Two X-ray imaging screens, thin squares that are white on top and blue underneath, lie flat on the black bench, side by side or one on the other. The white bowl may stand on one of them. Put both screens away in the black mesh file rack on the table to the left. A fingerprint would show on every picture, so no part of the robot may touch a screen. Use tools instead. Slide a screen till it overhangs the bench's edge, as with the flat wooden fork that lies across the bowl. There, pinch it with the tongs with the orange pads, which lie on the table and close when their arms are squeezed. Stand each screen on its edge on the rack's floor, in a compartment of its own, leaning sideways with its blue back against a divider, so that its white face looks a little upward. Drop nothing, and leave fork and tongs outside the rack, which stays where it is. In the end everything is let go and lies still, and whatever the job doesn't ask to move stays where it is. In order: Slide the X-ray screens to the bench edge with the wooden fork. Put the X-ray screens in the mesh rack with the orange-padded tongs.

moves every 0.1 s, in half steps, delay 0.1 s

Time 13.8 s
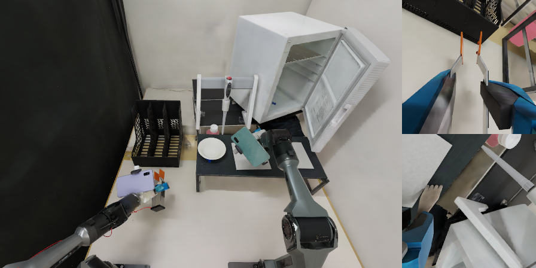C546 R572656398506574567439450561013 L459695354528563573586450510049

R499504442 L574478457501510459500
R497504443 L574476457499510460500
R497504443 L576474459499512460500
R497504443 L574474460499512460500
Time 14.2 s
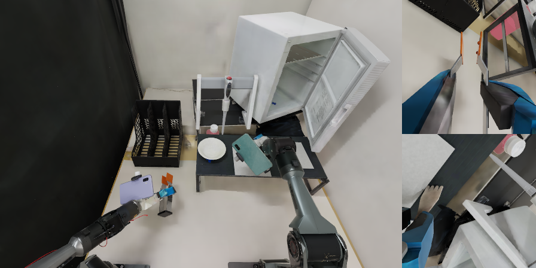C546 R572656389506574567438450561013 L469693348542557571576435506049

R499504442 L577472460498512462500
R500504449 L577472460496512460500
R499504457 L577470463495510462500
R500504467 L577470466496510463500
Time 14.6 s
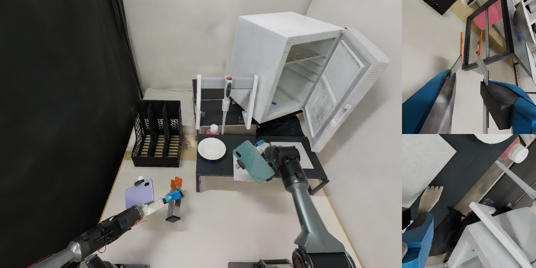C546 R572656382506574567438450561013 L479690341556550567563423505049

R500502476 L577472469496510466500
R500502482 L574476471493510468500
R499502487 L574478474492508470500
R499488496 L572480475492508470500
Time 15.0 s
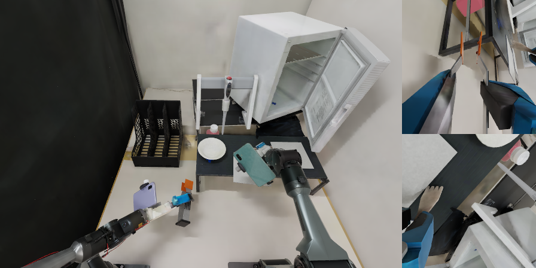C546 R572656380506574567438450561013 L491686336567542561551414503049

R500474503 L573478480492506470500
R501462507 L573478483491504473500
R499456514 L572476484491504473500
R523468522500510503490 L573472488494502473500
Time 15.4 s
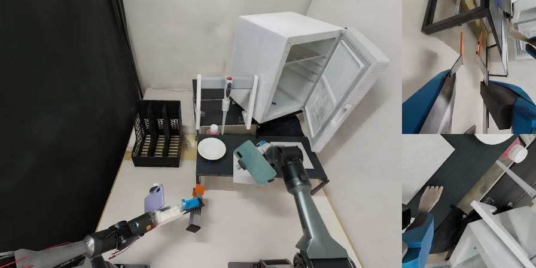C546 R572651381507574567439450561013 L502687331574539555542409508049

R548484529497516503490 L574468492496502471500
R566494535497522503490 L577466495497500473500
R579498537497524503490 L575466500498498474500
R580496535500524503490 L575466500498496474500
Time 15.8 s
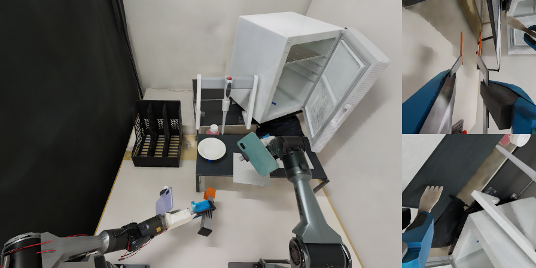C546 R580650387512576564444451567013 L514685328579533552532406511049

R583494535500524503490 L572468502501494475500
R582494534500522503490 L572468502501494475500
R580494535501522501490 L571468504504492475500
R582494534501522501490 L571468504505490476500
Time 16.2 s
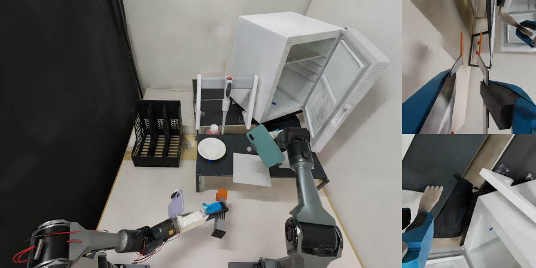C546 R592651393519576562452452573013 L526684326581526552523404513049

R580494535503522503490 L571468504505490476500
R557494521503516503490 L545472508505490482500
R551494518504514502490 L538472509505490482500
R549492518503512500490 L536474508508490482500
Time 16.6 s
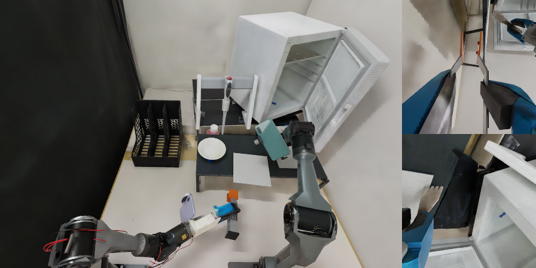C546 R602652398523576560458452577013 L536683325581520555516402512049

R551490521504514502490 L539474508508490482500
R539490513504510502490 L526474508506492486500
R535492509503510503490 L522474510506492486500
R531490507503508500490 L519476509506492486500
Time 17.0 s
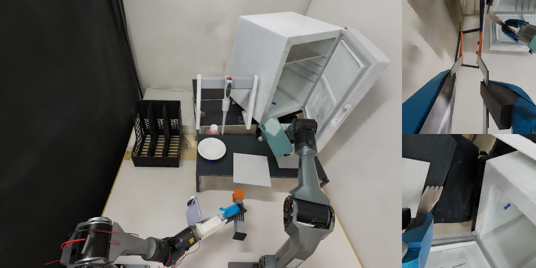C546 R608652401526576560461452578013 L541682324580516557511401511049

R529490509503508500490 L518478508506492486500
R526492508504508502490 L515478508505494488500
R527490506504508502490 L514476509506494489500
R527490506504508502490 L514476509506494489500
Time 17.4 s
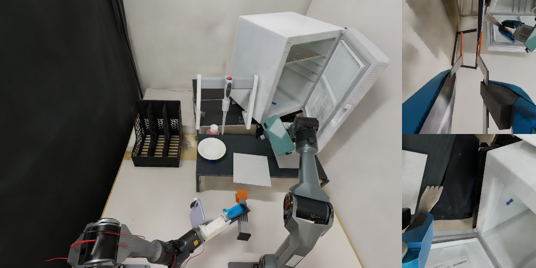C546 R611653402528576559463452579013 L544682324580513559508401510049

R525488507504508502490 L512478508506494489500
R522488507504508502490 L512478508505494488500
R518490502503506503490 L505478509505494490500
R514492498 L502478509505494490500
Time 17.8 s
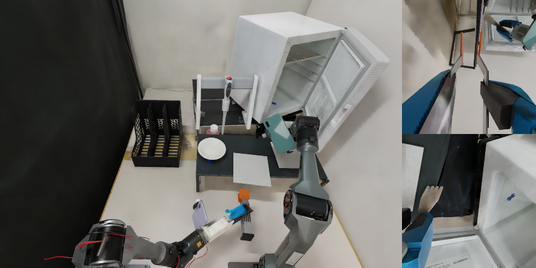C546 R614652404529575560464451579013 L547682323579511560506401510049

R510492496 L498480510505496490500
R506492497 L498480510506496492500
R504490499 L498480510505496493500
R504492499 L498482510505496493500
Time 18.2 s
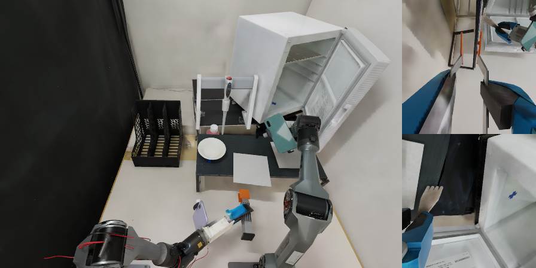C546 R615652404529575559465451580013 L547681324579510561505401509049

R501496499 L500484508503498494500
L500488506
L498494504
hold
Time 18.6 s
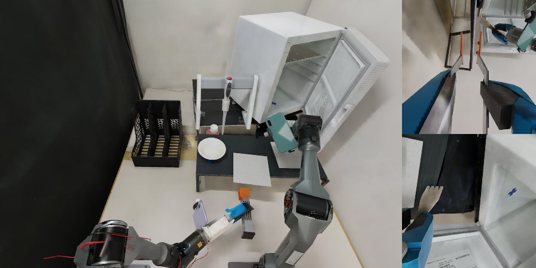C546 R615651403529575559466450580013 L547679324579507561503400507049

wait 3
R497510497
R495522494
R493530493
R492528494
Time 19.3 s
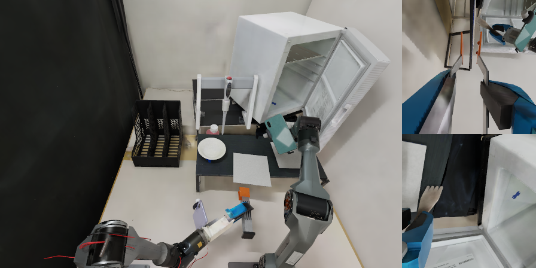C546 R615656402528577558467451581013 L547679324579507562503400507049

R494510500504498496490 L490500504500504500500
R494506500 L480500507500510500500
R497506484 L470502511500514500500
R497506467 L468500510500516500500
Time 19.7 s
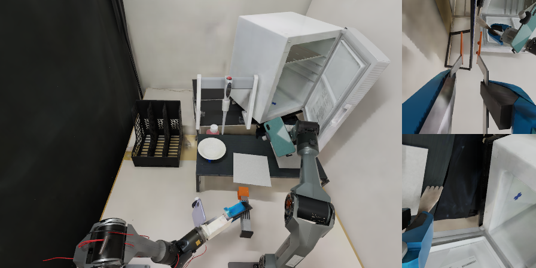C546 R615656402529575560467449579013 L544680326581507559504400508049

R495506456 L480498510500512500500
R498506450 L489496512501508499500
R501506450 L496498514
R501506450 L499500517
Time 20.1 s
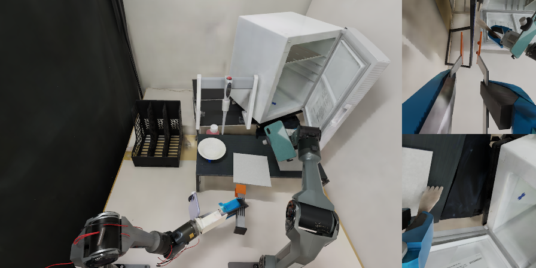C546 R614656394529574560467449579013 L542679329584507554503400507049

R500506449 L502502517
R498506450 L503502519
R498506450 L506504519
R498506450 L505508520
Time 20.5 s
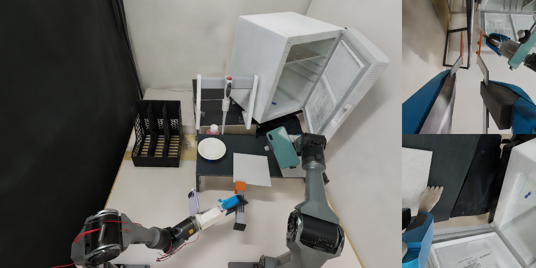C546 R614656387529574560467449579013 L542678331584505554502400507049

R498504450 L507506526
R500504452 L508504533
R499504457 L510506532
R499504463 L507508529
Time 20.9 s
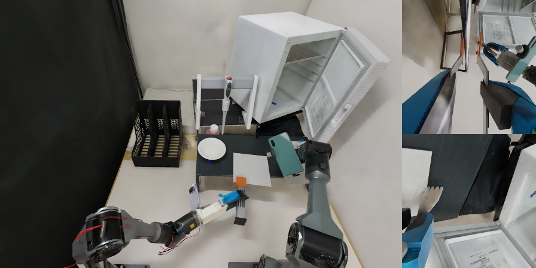C546 R614656379530574560467449580013 L543676337584504554501400506049

R497504473 L505510517
R497504481 L502512511
R498504489 L503512506
R499504493 L501512504
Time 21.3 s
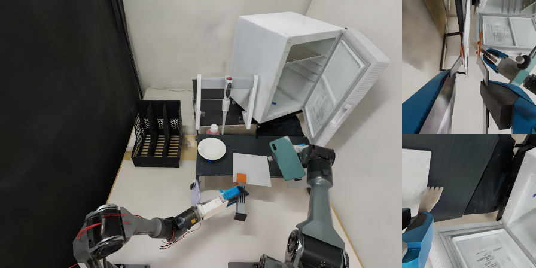C546 R614656375529574560467449579013 L544676339584505554502400506049

R499490501 L501514501
R500476508 L501512501
R498464513 L501514501
R499460517 L501512501
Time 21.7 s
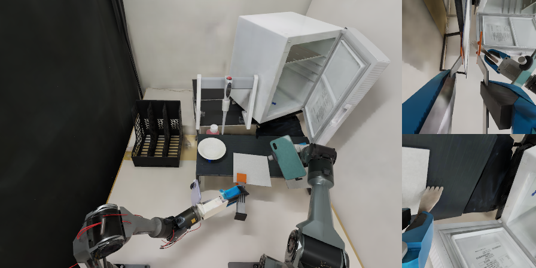C546 R614653376530574560467449579013 L544676339584505554502400506049

R506450519510506505490 L501512501497500503460
R516440518521514511490 L500508503499500501460
R512456513518512511490 L500504503499500501464
R518452514522514512490 L499488499499500501464
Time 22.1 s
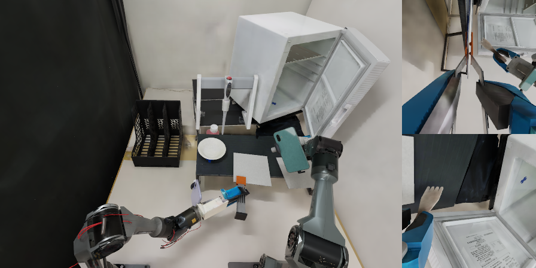C546 R616644378530571564473442577013 L544677339584506554502400507037

R522442515528516513490 L499472493499500501464
R530430519533520516490 L499456490
R533418522537522517490 L499446490
R522438518528516510490 L499458493
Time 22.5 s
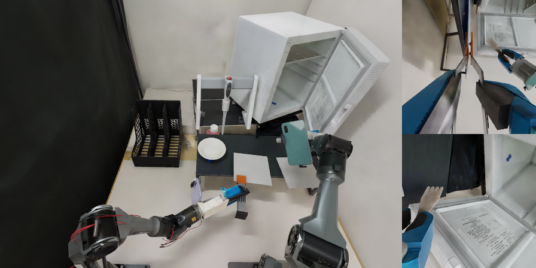C546 R620636379532564570487429570013 L544673339584509554504401509037

R512466513515508505490 L499468493
R505488509507502502490 L500472494504500496490
R504492507 L500474497504500496490
R504494507 L500474497504500496490
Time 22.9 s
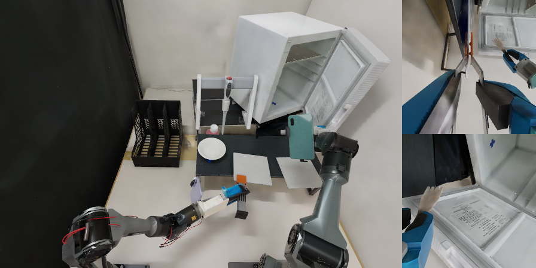C546 R622632380532561573492425566013 L544673339584510554505401510037

R503494506 L500474497504498496490
R503494506 L500476497504498496490
R501494504 L501480499
R500498503 L500486500
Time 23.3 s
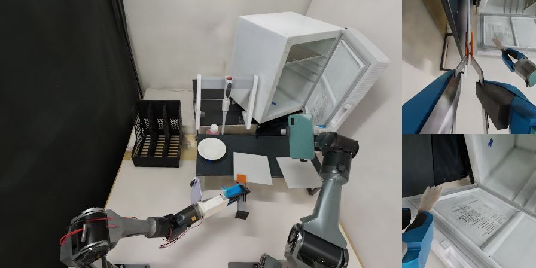C546 R622632380533560573492424565013 L544671338584509554505401509037

R501498501 L500490500
L500492500
L501494501
L501496501
L500496500
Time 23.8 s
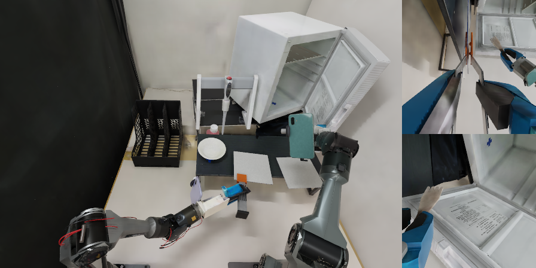C546 R622632381533559574492424565013 L544670338584508554504400508037

hold
hold
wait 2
L491482481503504500490
L481462464507508502490
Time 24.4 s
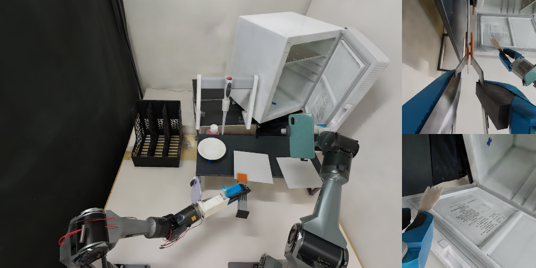C546 R622632381533559574492424565013 L544668338584507554503400507037

L460454458511508506490
L444464465513508515490
L433478474516504521490
L429488484517502525490
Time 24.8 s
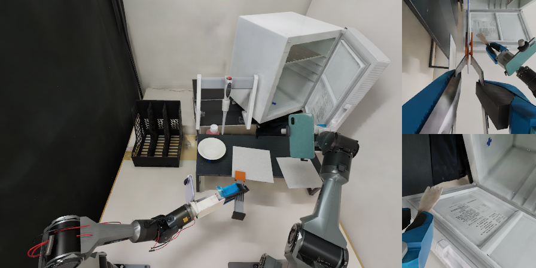C546 R622632381533559574492424565013 L537656331586503551504400499037

L422492495518500526490
L421492499520498525490
L419494500521496527490
L419496500521496527490
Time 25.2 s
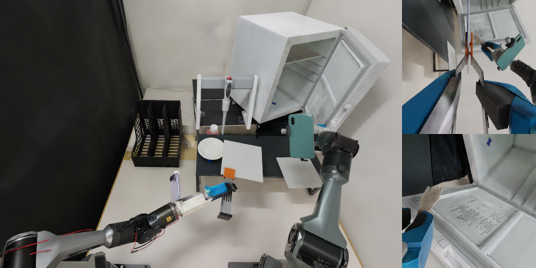C546 R622632381533559574492424565013 L524649331585505553513402487037

L418500504523494528490
L416504508523492528490
L414512513522490531490
L416516517521488532490
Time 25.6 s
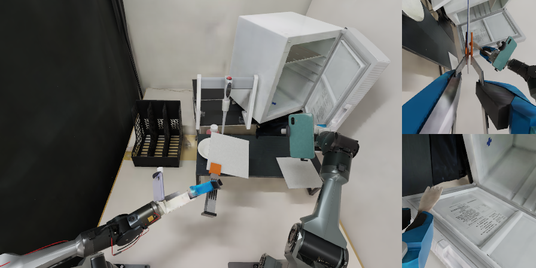C546 R622632381533559574492424565013 L510644331582506557524406475037

L415524523518486535490
L414530527517484536490
L415534531514482536490
L415536534512480537490
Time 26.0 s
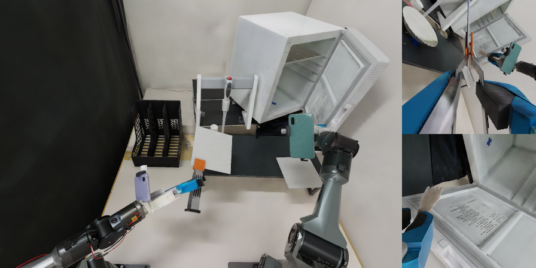C546 R622632381533559574492424565013 L497644335576511564540414467037

L415536537511480539490
L415532537508480539490
L415528537508480539490
L413528538506480540490
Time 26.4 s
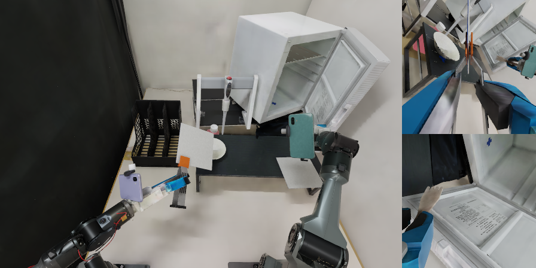C546 R622632381533559574492424565013 L483647340566519573558425468037

L413530538502480541490
L412530537501480543490
L410530535498480542490
L410530535495480542490
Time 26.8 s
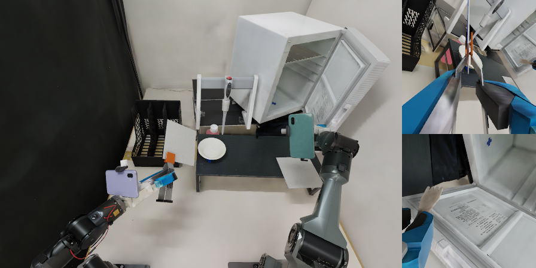C546 R622632381533559574492424565013 L470650346552529580575440473037

L409530534491480543490
L408532535488480543490
L408534535484480544490
L408544535479482546490
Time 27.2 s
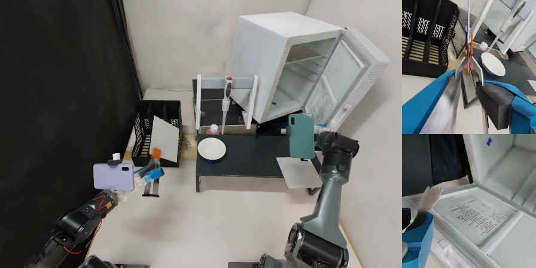C546 R622632381533559574492424565013 L457649351537539584587454482037

L413544544475484544490
L418542552472484544490
L440536565471488537490
L457532571472490528490
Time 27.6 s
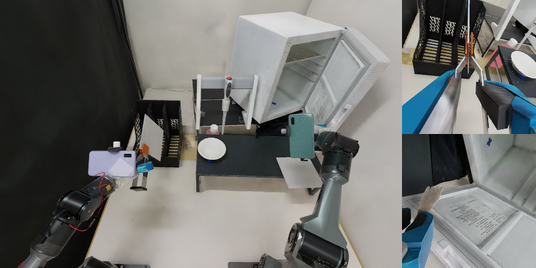C546 R622632381533559574492424565013 L446652360521554582596471494037

L471530578475494523490
L477530580475494517490
L485528579478496514490
L489528577480498510490
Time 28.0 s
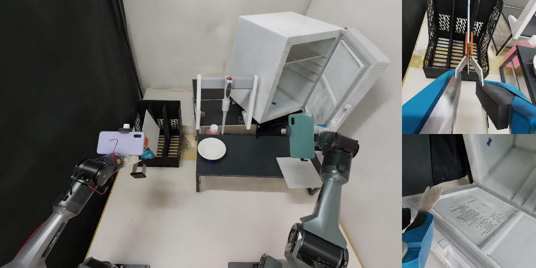C546 R622632381533559574492424565013 L444653375514563577598480499037

L489534574481500509490
L488542573481500509490
L486562562481502506490
L483578553481502503490
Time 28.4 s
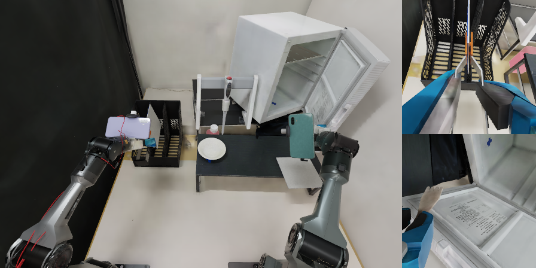C546 R622632381533559574492424565013 L444656389513567573598482499037

L482592543482502500490
L485594540486500499490
L485592537487500498490
L484592530489500497490
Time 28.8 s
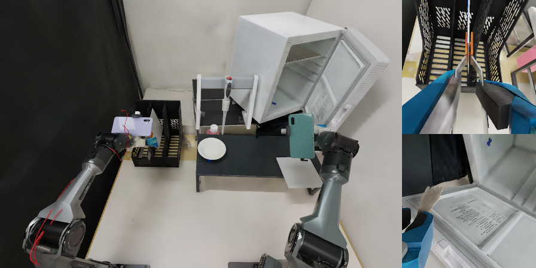C546 R622632381533559574492424565013 L443668396514571569598480500037

L485578519489500499490
L487572512489500499490
L488564508490500501490
L487562506492500500490
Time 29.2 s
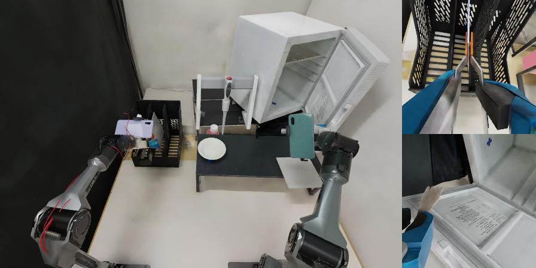C546 R622632381533559574492424565013 L442676400516572568598479500037

L487558504492498500490
L489548499490498501490
L489546497490500501490
L489544494492500500490
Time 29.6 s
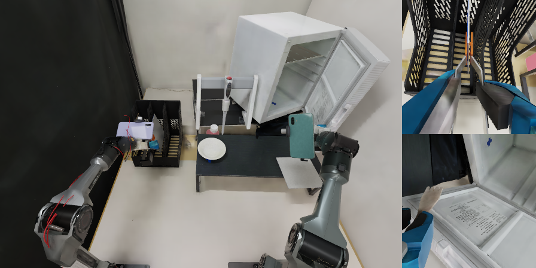C546 R622632381533559574492424565013 L442680402516572567598478500037

L489546494492500500490
L489548494492500500490
L488548492490500501490
L489544491490500501490
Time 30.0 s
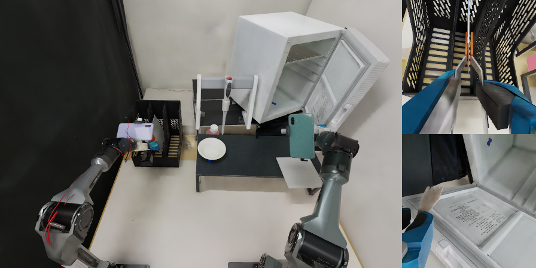C546 R622632381533559574492424565013 L441682402517572568597477500037

L491538490490500501490
L491534490490500501490
L491532490491498502490
L491532490491498502490
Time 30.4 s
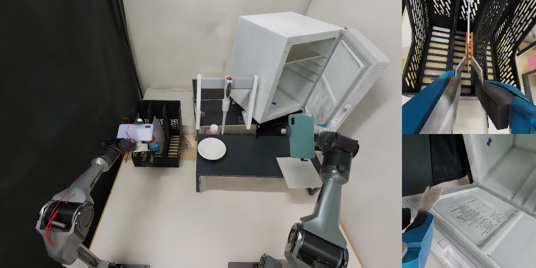C546 R622632381533559574492424565013 L441683402518572567597476500037

L489532488491500502490
L491528490493500501490
L492518491
L496510496
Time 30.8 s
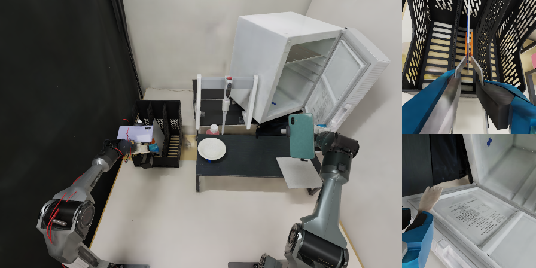C546 R622632381533559574492424565013 L440687401517574565597477501037

hold
hold
hold
hold
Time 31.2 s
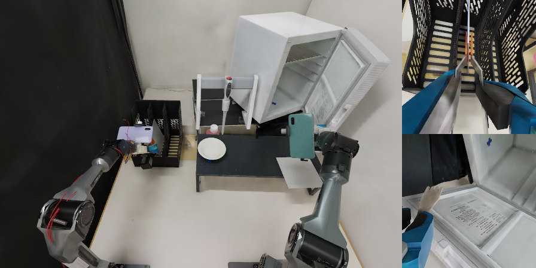C546 R622632381533559574492424565013 L440687401517574565597477501037

hold
L501500499499500499514
L501500499500500500511
L500500497499500501508
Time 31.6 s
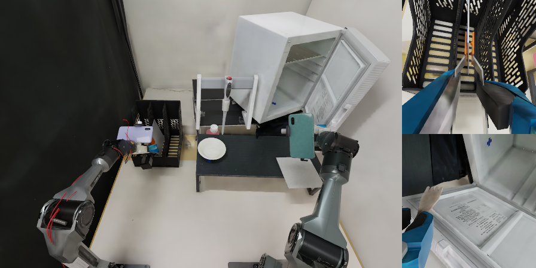C546 R622632381533559574492424565013 L440687401517574565597477501049

hold
hold
hold
hold
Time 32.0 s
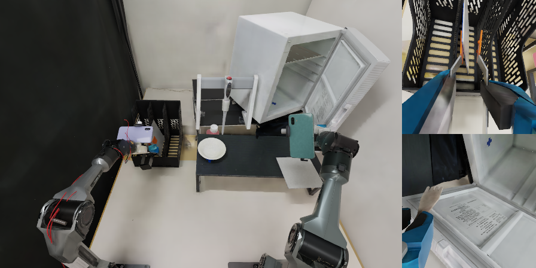C546 R622632381533559574492424565013 L440687401517574565597477501049

hold
hold
hold
L501492480
